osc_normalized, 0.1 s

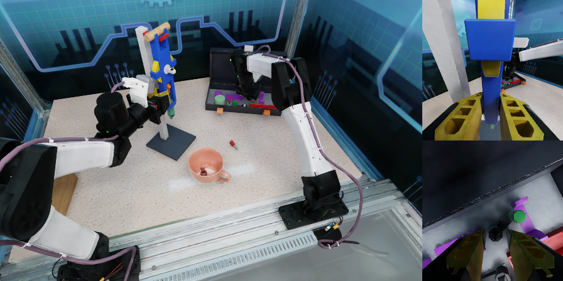R 558 -317 22, 30 -33 -90, -73 -69 1, 35. L 363 61 259, 70 -72 1, -72 -70 0, 22. Camera -225 73 694, 64 -17 -75, -26 -96 0

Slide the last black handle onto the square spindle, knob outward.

[0.005, 0.005, 0.001, 0.010, -0.014, 0.001, 1.00, 0.000, 0.000, 0.000, 0.000, 0.000, 0.000, 1.00]
